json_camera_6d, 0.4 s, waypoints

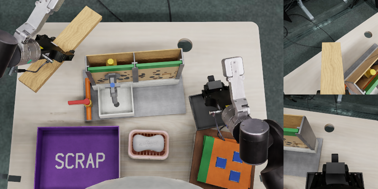R 200 -16 964, -13 -46 88, 98 -17 6, 38. L -214 -125 930, 29 -19 94, 81 56 -14, 55. Camera 1092, 0 -25 -97
{"right": {"position": [0.200, -0.016, 0.964], "rotation": [-0.121, -0.871, -0.476, 0.984, -0.170, 0.061], "gripper": 0.038}, "left": {"position": [-0.214, -0.125, 0.930], "rotation": [0.503, -0.804, -0.316, 0.814, 0.564, -0.140], "gripper": 0.055}}

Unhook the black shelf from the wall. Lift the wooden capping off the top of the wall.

{"right": {"position": [0.236, -0.054, 0.994], "rotation": [-0.279, -0.821, -0.498, 0.923, -0.372, 0.097], "gripper": 0.025}, "left": {"position": [-0.289, -0.121, 0.989], "rotation": [0.325, -0.898, -0.295, 0.927, 0.365, -0.092], "gripper": 0.043}}
